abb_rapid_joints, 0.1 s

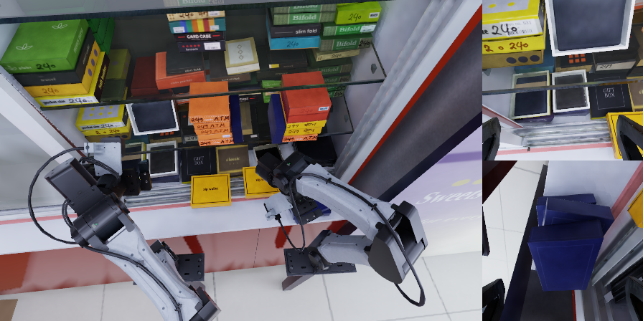R joints 41 70 53 -82 20 -67, 148 -180 121, 12 -36 -93, 95 32 -1, 98. L joints 41 40 66 -66 33 27, 194 281 313, 85 3 -53, 1 -100 -4, 97. Camera -147 15 896, 50 -2 -87, -5 -100 -1
T_ROB_R: MoveAbsJ [40.9,69.8,52.5,-81.7,20.4,-66.5], vmax, fine, tool0;
T_ROB_R: g_MoveTo 98.0;
T_ROB_L: MoveAbsJ [41.4,40.4,66.4,-65.5,32.6,26.6], vmax, fine, tool0;
T_ROB_L: g_MoveTo 96.8;

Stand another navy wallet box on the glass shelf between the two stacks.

T_ROB_R: g_MoveTo 98.2;
T_ROB_L: MoveAbsJ [41.3,40.3,66.5,-66.1,33.8,26.4], vmax, fine, tool0;
T_ROB_L: g_MoveTo 98.0;
